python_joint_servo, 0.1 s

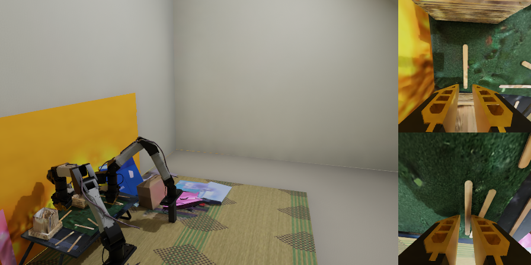R joints 39 113 78 -51 6 28, 301 -86 29, 12 -4 -99, 19 -98 6, 17. L joints -20 132 119 -70 3 62, 452 141 84, 13 -9 -99, -98 -14 -11, 21. Camera -665 1167 855, 30 -92 -25, -95 -31 0
right.servo_j([0.681, 1.972, 1.366, -0.899, 0.111, 0.486])
right.gripper.move(0.017)
left.servo_j([-0.352, 2.296, 2.086, -1.216, 0.044, 1.083])
left.gripper.move(0.021)

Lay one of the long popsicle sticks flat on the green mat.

right.servo_j([0.674, 1.982, 1.359, -0.887, 0.111, 0.477])
right.gripper.move(0.016)
left.gripper.move(0.020)
